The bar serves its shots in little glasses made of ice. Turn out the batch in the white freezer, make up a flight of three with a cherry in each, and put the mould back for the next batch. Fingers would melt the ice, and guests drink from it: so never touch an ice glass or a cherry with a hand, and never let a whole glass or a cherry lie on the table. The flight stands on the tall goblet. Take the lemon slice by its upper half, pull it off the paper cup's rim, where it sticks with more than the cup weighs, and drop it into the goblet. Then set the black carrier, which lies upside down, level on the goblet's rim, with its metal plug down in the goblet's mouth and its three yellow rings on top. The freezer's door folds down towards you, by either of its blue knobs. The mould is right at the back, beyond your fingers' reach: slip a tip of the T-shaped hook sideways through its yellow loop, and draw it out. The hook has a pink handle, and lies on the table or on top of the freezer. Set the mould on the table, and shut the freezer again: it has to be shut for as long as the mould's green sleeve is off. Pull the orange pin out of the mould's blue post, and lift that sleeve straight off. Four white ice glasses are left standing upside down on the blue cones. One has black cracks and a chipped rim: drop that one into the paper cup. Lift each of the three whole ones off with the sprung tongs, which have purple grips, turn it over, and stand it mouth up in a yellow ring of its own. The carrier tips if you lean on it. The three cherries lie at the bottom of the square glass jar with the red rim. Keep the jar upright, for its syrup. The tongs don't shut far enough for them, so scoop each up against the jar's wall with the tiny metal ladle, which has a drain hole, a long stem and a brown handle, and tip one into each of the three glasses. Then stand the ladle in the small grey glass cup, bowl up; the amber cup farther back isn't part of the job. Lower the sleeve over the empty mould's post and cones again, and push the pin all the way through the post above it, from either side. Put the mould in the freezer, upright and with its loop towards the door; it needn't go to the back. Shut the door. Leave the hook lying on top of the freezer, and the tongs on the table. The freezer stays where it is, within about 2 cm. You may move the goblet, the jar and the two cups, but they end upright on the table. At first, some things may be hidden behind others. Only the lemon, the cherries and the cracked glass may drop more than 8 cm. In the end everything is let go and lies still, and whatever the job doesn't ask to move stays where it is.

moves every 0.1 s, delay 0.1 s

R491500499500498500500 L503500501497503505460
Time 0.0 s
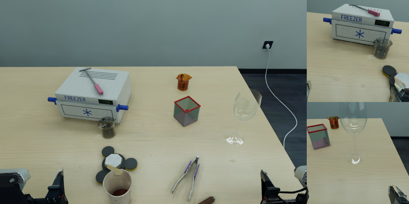C540 R579619324491518598600505508088 L432619323502516599600491499088

R483500499500495500500 L505500502493506510460
R468501498499492499500 L510498503489512518460
R457500497499489499500 L513498503486516524466
R447498496500487500500 L516499503484521526478
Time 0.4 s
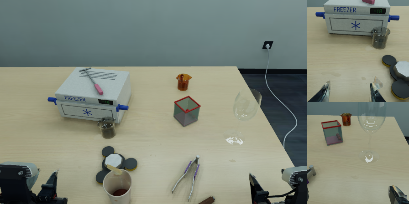C540 R565621323477522595597503523088 L435619325510532594599507487031

R442496497501486500500 L516501503484523527491
R438495497501485501500 L518501503485527525500
R438493497502485502500 L517502502485529524500
R436493498503485504500 L519501501486532522500
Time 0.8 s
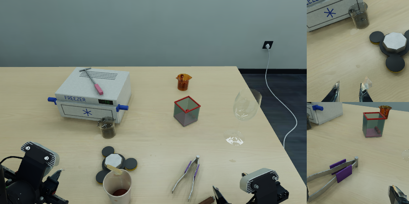C540 R541624319457527586589499545088 L441619327524557579584529454023

R435496498502484504500 L518502500487533520500
R435498497502484504500 L519502500488535516500
R434501495501482503500 L520502499489537513500
R433505494501481503500 L521501498490539509500
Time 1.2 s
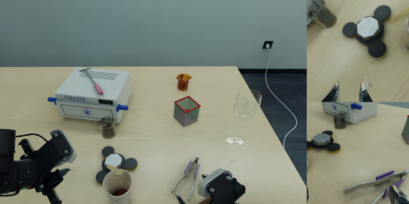C540 R517627317440528575578500562088 L447619329538575554550532420023

R433508494501480503500 L522500497491540506500
R440510494502481503500 L523499497493541501500
R448511493502483503500 L524499496493541498500
R463508494502487503500 L526497495495541492500
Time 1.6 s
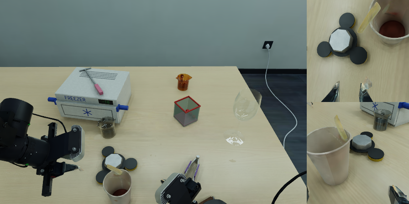C540 R494634315424528559562501579088 L454619331553582522505524403023

R474504496502491503500 L527495494496541487500
R489503499501496501500 L527493494498537482500
R500506501499500498500 L528491494499534478500
R503504502 L523489494499525480500
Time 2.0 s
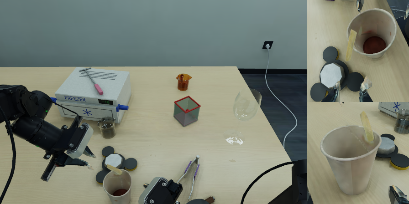C540 R488636314420527553556502583088 L463619333570571491464524410023

R502503501 L519489494500518483500
L509493495501509491500
L502499497501504498500
L500499497
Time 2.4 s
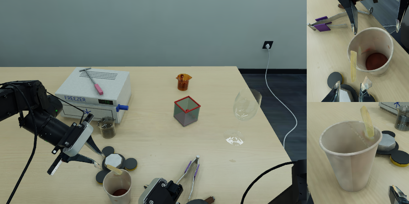C540 R488637314420529553556501583088 L466618332576562481454531417023

L500499497
L500498496
L501497496
L501497496
L501497496
L501498496
L501497496
L501498497
L501498497
L501498497
L501498497
L501498497
L501498497
L501498497
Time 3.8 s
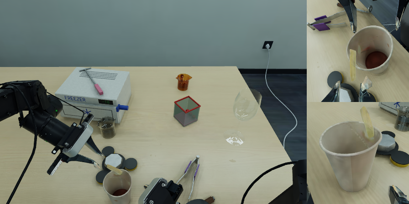C540 R488637314420529553556501583088 L466618332575563481454531417023

L501498497
L501498498
hold
hold
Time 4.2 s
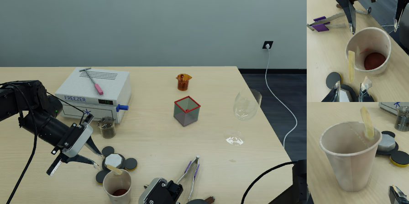C540 R488637314420529553556501583088 L466618332575563480453530417023

R492502506 L506502498
R485504511 L510506497
R479507516 L516510497
R476510518 L520513497
R478509517 L518511498
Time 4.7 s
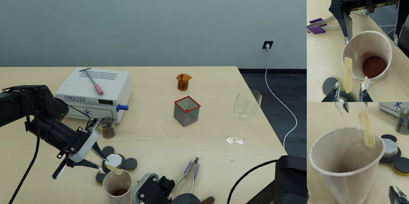C540 R481638319421528554557502582088 L471622330575563479452530418023

R481508514 L515508500
R489505507 L508503502
R496504502 L504500502
R499502500 L501499501
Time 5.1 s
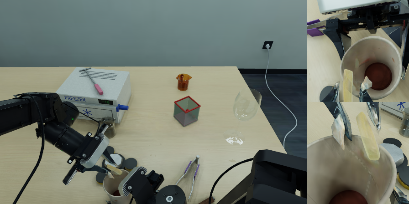C540 R477640323421528554557502582088 L475625329575563480452530417023

R498502499 L501499501
R498501499 L501498501
L501498501
L501498501
L501498501
L501498501
L501499501
hold
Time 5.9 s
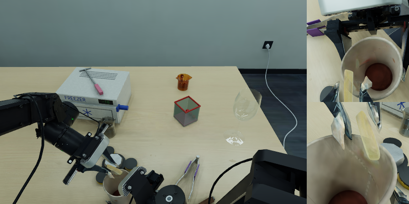C540 R476640323421529554557502582088 L475624329575563480453530417023

R500501500500500500494 L500500501500500499494
R500500500500500500494 L500499501500500499494
R500500500500500500488 L500499501500500499489
R500500500500500500488 L500500501500500499490
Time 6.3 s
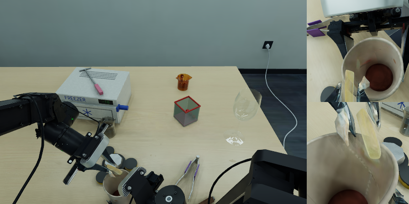C540 R476641323421529554557501582079 L475624329576562480453530417015

R500499500501500500488 L501500500500500499492
R500499500501500500488 L500500500500500499494
R500500501500501500488 L500501501500500500495
R501500501500501501488 L500501500500500500495
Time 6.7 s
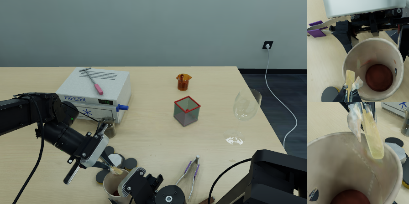C540 R476641323420529553556501583064 L475624330576562480454531417005

R501499501500501501488
R501499501500501500494
R501500501500501500494 L500501500500500500504
R501500501500501500494
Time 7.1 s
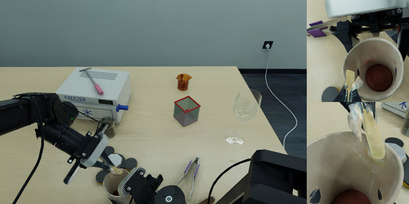C540 R476641323420529553556501583063 L475624330576562480454531417005

R501499501500501500504
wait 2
L500492500
L500482500
L500470500
R501502500 L500464499
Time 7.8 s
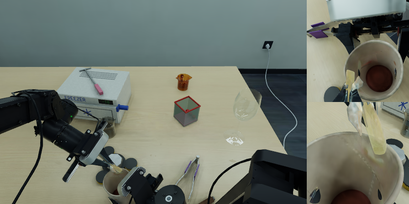C540 R476641323421529554556501583063 L475619330576562481454531417005

L509462502499498504500
L518461505499497507500
R501490500 L533459513501492511500
R502480501 L542460519502487514500
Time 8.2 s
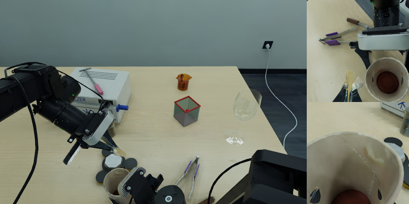C540 R477640323421530554557501582063 L482603333572567484454529416005

R520474502500505501500 L550463525504482512500
R538475504500509501500 L552468529505478510500
R557480507500513500500 L555475533505475505500
R566483510500516500500 L557477534506474501500
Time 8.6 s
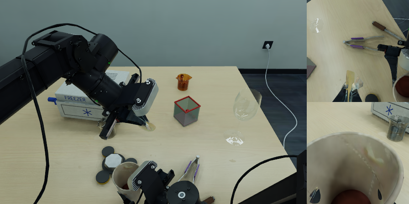C540 R489631324426529561563500577063 L503590342564576503468530410005

R570488510500517501500 L560480537506473495500
R570491510499516501500 L561481538507472491500
R571494511499516500500 L563483539506471485500
R570496511500516500500 L564483539506472480500
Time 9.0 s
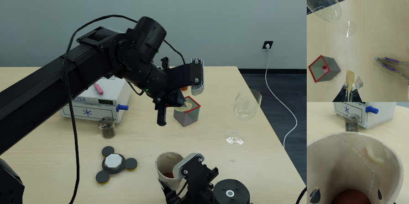C540 R517626329441528576579501561063 L526585353565571528499537407005

R570500512499515500500 L564485540504473473500
R569500512499514500500 L565485540503474469500
R567502513499513500500 L564485539501477464500
R566504515499513499500 L563486537500479461500
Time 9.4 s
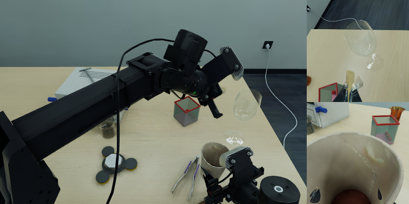C540 R546625335461528588591502540063 L550586366572548550538533413005

R565505518499513499500 L556484535499482459500
R564505520500513499500 L550483532498485459500
R561505524501512500500 L535481524499489466500
R560502529502512500500 L522481517499492473500
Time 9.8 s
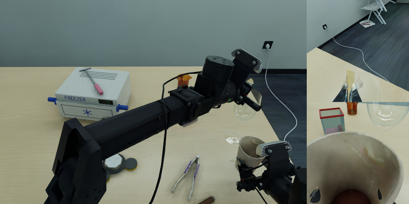C540 R573630343481532593598502519063 L570588377577518561561508421005

R556499538504512500500 L509485508500496485500
R554499543504513499500 L501490503500499494500
R546501551504513499500 L499492502
R541502557504514499500 L498492502
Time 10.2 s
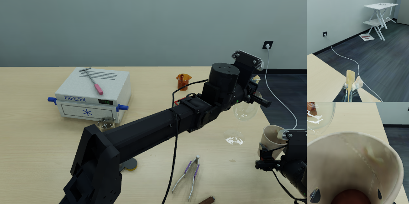C540 R594632360498531595600501501063 L573588378577512562563500422005

R527506552503512500500 L498490503502498498500
R517510543503511500500 L498490503502498497500
R507513524502506501500 L498490503502498497500
R502513509502502501500 L498489503502498497500
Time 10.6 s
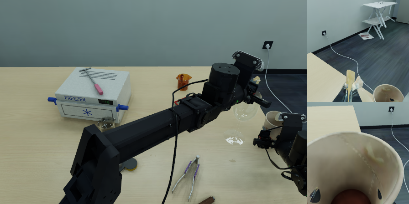C540 R601638376511530595599500488063 L573588378577512562563500422005

R501509502 L498490503502498497500
R501507502 L498490503502498497500
R501503501 L498490503502498497500
R500499501 L498490503502498497500
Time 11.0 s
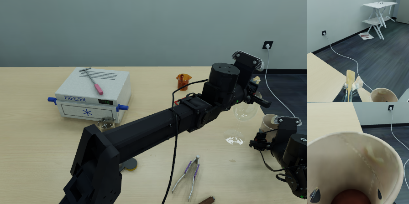C540 R601641377512529595599501488063 L573588378577512562563500422005

L498490504502498497500
L498491503502498498500
L498493502
L498495502
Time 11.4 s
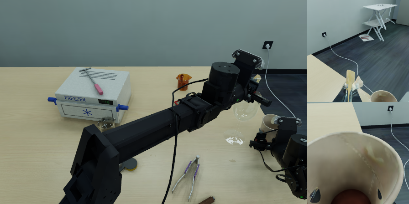C540 R601641377512529595599501488063 L573587378577511563563500422005

L499495502
L499495502
L499495502
L499497502
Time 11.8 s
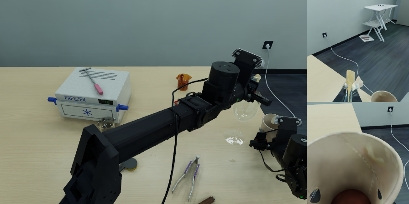C540 R601641377512528595599501488063 L573586378577510563563500422005

L499497502
L499497502
L499498502
L499498502
L499498502
L499497502
L499498502
L499498502
L499497502
L499497502
L499498502
L499498502
L499498502
L499498502
L499498502
L499498501
L499498501
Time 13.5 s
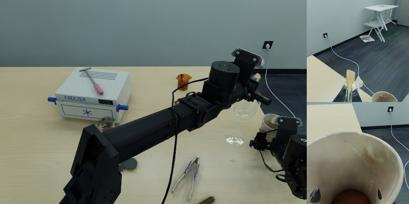C540 R601641377512528595599501488063 L573586379577510563564500423005

hold
hold
hold
R500500500500500500525 L500505500500500499490
R500500500500500500525 L500511500
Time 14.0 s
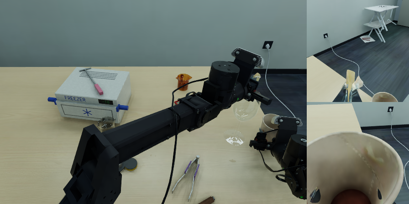C540 R601641377512528595599501488071 L573586379577509564564500423005

R500500500500500500516 L500518500
L500518499
R499498490 L500514499
R497496481 L500510499
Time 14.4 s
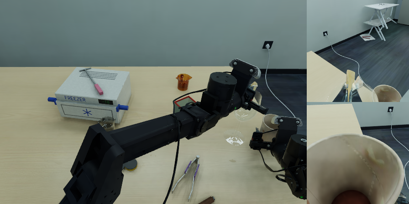C540 R601641375511529595599501488086 L573595379577511563564500423005

R496490472 L500502499
R495485466
R495487470
R496490476
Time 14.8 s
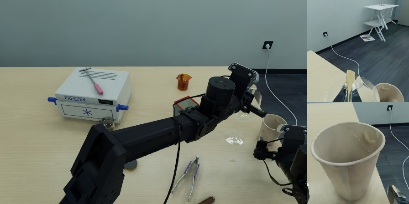C540 R600638363512529595599502487086 L573596379577509564564500423005

R498495488
R499498496
hold
hold
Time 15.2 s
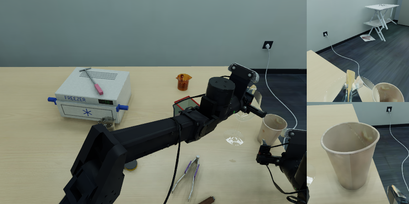C540 R599636360512528595599502487086 L573596379577509564564500423005

hold
L500499499500501500520
L500499500500501500520
L500498500500500500515
L500498500
hold
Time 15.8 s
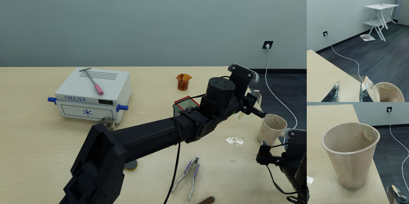C540 R599636360511528595599502488086 L573596378577510564564500423024

L500498500
hold
hold
hold
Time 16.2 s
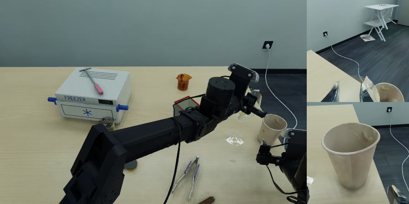C540 R599636360511528595599502488086 L573596379577509564564500423024

hold
hold
L495493495500501500540
L490486491500501500540
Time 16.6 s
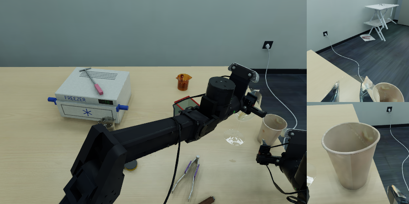C540 R599636360511528595599502488086 L572596378577510563564500423037

L480481487499500501540
L473482484498500502522
L460502486494500508510
L449523489489499513500
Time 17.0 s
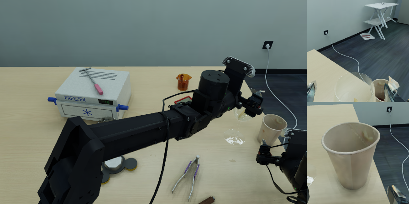C540 R599636360511528595599502488086 L563588371576514563564499423077

L441537489486499516500
L438540489486499517500
L438538488486499517500
L439538485486500517500
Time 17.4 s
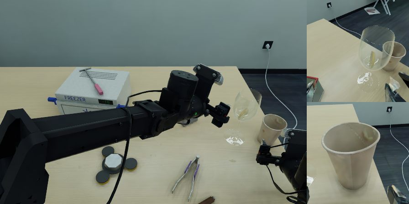C540 R599636360511528595599502488086 L538600367569540560566498425077

L438540484485500518500
L437541485485500518500
L437540484485501518500
L436540483484501518500
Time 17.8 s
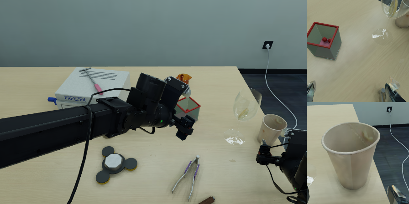C540 R599636360511528595599502488086 L514611361557563552568498427077

L436540482484501518500
L436540481484501518500
L435541480484501519500
L434541479484501519500
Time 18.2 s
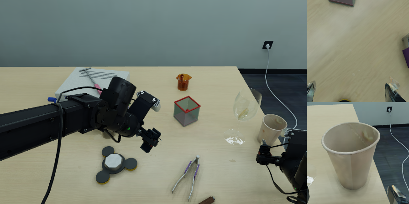C540 R599636360511528595599502488086 L490623356541582539570499429077

L437538480484501518500
L441535482485500517500
L456527485488501513500
L468523486490501510500
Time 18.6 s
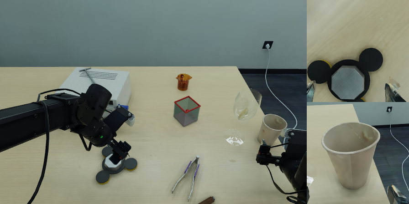C540 R599636360511528595599502488086 L469633350524594525571501430077

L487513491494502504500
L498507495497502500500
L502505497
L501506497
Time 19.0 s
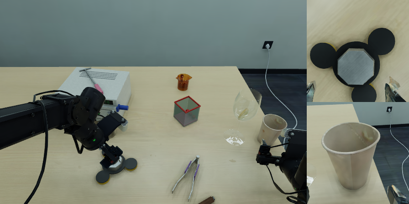C540 R599636360511528595599502488086 L466635349522595522570500429077

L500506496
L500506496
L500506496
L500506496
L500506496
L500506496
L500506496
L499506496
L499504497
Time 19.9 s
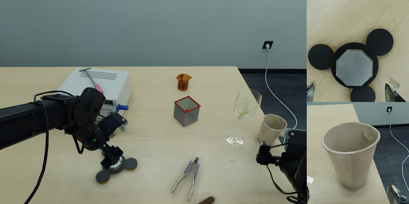C540 R599636360511528595599502488086 L466636349523595521570499428077

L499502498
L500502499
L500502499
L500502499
